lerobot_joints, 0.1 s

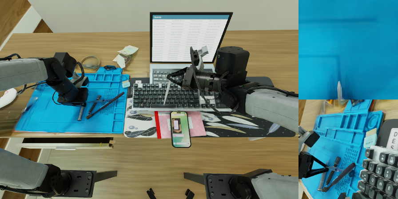R joints 17 88 44 14 -44 41, 346 -74 157, 40 84 -36, 27 -49 -83, 5. L joints 0 103 61 -48 0 0, 299 301 15, -1 0 -100, 0 -100 0, 9. Camera 56 -5 551, 45 2 -89, 2 -100 -1
{"right_j1.pos": 16.9, "right_j2.pos": 87.7, "right_j3.pos": 43.6, "right_j4.pos": 14.0, "right_j5.pos": -43.7, "right_j6.pos": 41.3, "right_grip.pos": 5, "left_j1.pos": 0.3, "left_j2.pos": 102.9, "left_j3.pos": 60.7, "left_j4.pos": -48.4, "left_j5.pos": 0.0, "left_j6.pos": 0.0, "left_grip.pos": 9}

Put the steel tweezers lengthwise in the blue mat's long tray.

{"right_j1.pos": 16.9, "right_j2.pos": 87.7, "right_j3.pos": 43.6, "right_j4.pos": 13.8, "right_j5.pos": -43.7, "right_j6.pos": 41.3, "right_grip.pos": 0, "left_j1.pos": 0.3, "left_j2.pos": 102.5, "left_j3.pos": 60.5, "left_j4.pos": -48.0, "left_j5.pos": -0.1, "left_j6.pos": 0.1, "left_grip.pos": 0}
